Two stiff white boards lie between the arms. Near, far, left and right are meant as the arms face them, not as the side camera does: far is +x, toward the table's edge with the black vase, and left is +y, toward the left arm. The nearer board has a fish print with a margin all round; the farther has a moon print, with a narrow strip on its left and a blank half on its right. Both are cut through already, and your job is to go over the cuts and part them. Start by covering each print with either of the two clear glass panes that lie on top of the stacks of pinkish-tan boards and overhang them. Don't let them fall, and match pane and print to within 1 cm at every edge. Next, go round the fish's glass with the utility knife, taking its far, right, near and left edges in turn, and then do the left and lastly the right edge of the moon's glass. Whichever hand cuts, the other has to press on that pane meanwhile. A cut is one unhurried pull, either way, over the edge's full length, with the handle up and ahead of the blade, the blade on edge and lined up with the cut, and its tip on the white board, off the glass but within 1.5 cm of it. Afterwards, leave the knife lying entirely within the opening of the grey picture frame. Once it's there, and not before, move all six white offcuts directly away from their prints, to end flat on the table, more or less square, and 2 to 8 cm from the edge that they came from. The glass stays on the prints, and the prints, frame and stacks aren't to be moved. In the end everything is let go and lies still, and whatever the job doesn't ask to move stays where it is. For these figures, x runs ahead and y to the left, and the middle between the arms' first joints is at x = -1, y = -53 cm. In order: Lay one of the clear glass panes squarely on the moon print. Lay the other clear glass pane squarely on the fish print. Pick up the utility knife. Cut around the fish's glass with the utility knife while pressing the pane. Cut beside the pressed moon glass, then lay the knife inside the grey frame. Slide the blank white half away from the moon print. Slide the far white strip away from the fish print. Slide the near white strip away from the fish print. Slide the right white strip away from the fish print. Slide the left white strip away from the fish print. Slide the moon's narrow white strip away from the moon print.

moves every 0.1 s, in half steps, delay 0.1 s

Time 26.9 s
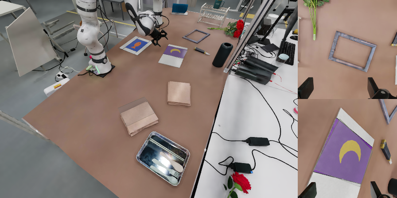C553 R539663539570570509570429509088e437535487 L655573630502600499458499409088e556526693

hold
hold
R497494499
R497494497
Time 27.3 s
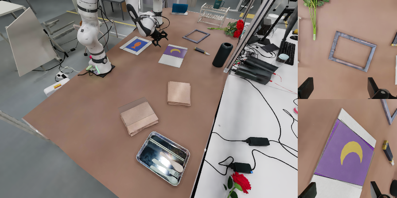C553 R540665540570571509570430509088e438536488 L655573630502600499458499409088e556526693

R497494497
R497494497
R497494497
R497494497
R497494497
R497494497
R497494497
R497494497
R497494497
R497494497
R497496497
R495498498
R495500498
